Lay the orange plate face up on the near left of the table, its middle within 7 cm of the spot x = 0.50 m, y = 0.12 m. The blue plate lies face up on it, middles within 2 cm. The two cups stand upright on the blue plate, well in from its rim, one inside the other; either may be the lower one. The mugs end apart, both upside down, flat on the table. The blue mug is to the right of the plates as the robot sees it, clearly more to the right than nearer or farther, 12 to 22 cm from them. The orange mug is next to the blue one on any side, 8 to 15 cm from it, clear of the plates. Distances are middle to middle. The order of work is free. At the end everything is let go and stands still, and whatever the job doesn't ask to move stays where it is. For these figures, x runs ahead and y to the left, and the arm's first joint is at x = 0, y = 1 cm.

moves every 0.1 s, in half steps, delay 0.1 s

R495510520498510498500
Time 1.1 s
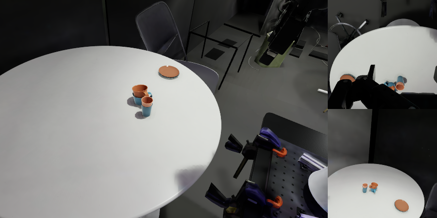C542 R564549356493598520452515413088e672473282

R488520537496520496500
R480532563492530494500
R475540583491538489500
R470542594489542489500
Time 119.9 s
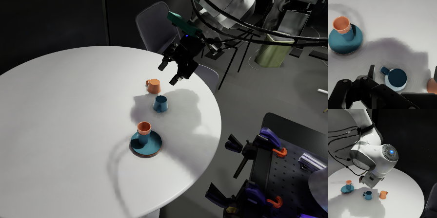C542 R512595396446580474458501591088e603466345

R526476496509506483500
R522496499505506490500
R518506503502504492500
R514506505502504494500
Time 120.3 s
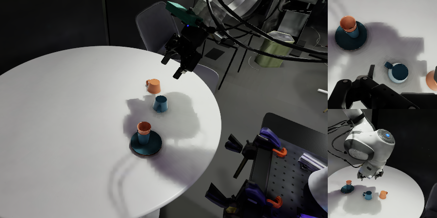C542 R514590395452585478459501591088e605462338

R510504505504502494500
R504502502
hold
hold
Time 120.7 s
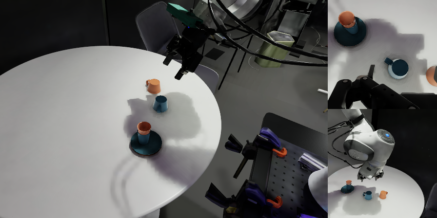C542 R516591396454586479460501591088e605462338

R502496500
R504496500
hold
hold
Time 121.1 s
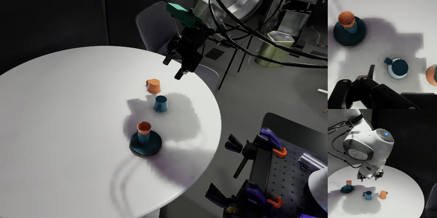C542 R516591395454587480460500592088e605462337

hold
hold
hold
hold
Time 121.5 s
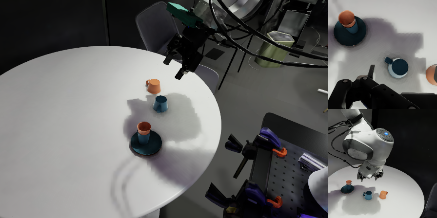C542 R516591395454587480460500592088e605462337

hold
hold
hold
hold
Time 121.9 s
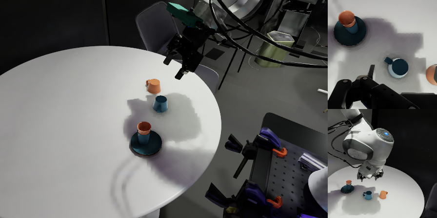C542 R516591395454587480460500592088e605462337

hold
hold
hold
hold
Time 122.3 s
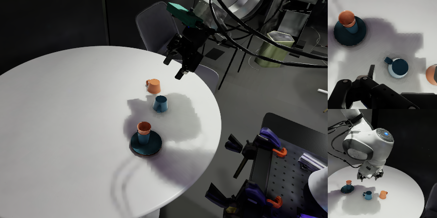C542 R516591395454587480460500592088e605462337

done
